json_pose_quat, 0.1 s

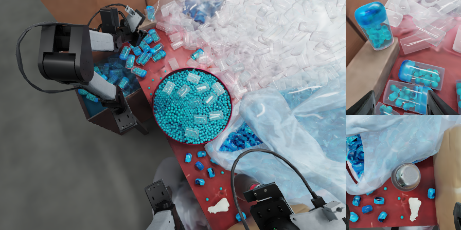R 275 -274 307, 48 -1 -88, 0 -100 1, 98. L 242 503 77, 74 40 -54, 38 -91 -14, 50. Camera 118 -70 723, 11 22 -97, 89 -45 0
{"right": {"position": [0.275, -0.274, 0.307], "rotation": [0.007, 0.969, 0.001, 0.247], "gripper": 0.098}, "left": {"position": [0.242, 0.503, 0.077], "rotation": [0.156, -0.867, -0.140, -0.452], "gripper": 0.050}}

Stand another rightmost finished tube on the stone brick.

{"left": {"position": [0.232, 0.491, 0.096], "rotation": [0.180, -0.905, 0.016, -0.385], "gripper": 0.051}}
